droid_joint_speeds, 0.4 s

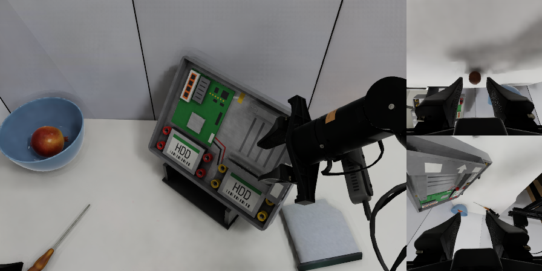R joints 20 100 -91 30 64 100, 357 -56 279, 16 58 -80, -98 -1 -21, 52. L joints 59 113 -21 -93 45 -3, 230 399 24, 64 -30 -71, 43 90 0, 49. Camera 28 19 774, 61 5 -79, 6 -100 -2

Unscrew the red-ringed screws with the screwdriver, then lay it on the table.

[0.00, 0.00, 0.00, 0.00, 0.00, 0.00, 0.48, 0.01, -0.28, -0.01, 0.29, 0.02, -0.39, 0.50]
